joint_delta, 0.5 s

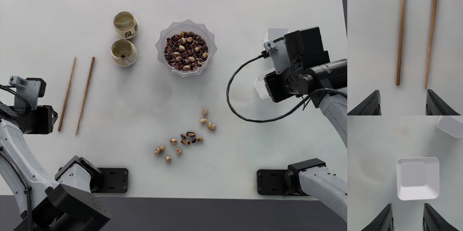R joints 15 69 55 -57 -1 -10, 248 -211 137, 32 10 -94, 41 -91 4, 30. L joints 47 59 45 -63 16 47, 163 386 117, 35 -3 -94, -3 -100 2, 43. Camera -14 12 872, 23 5 -97, 1 -100 -4

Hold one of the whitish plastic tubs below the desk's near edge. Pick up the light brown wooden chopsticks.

R526510482516516513499 L589501431544539631488
